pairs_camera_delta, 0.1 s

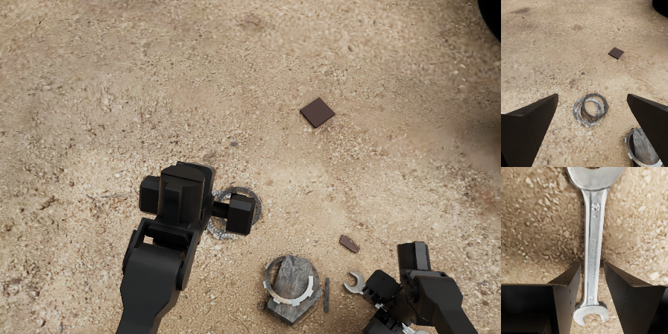R 310 324 893, 1 46 89, 71 -63 32, 28. L -76 37 722, 16 -38 91, 97 21 -8, 86. Camera 958, 0 -44 -90

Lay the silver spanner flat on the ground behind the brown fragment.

R: position x=+0 y=+1 z=+2 rotation rx=+0.0 ry=-0.1 rz=-0.2 grip=-28 | L: rotation rx=+0.1 ry=+0.1 rz=+0.0
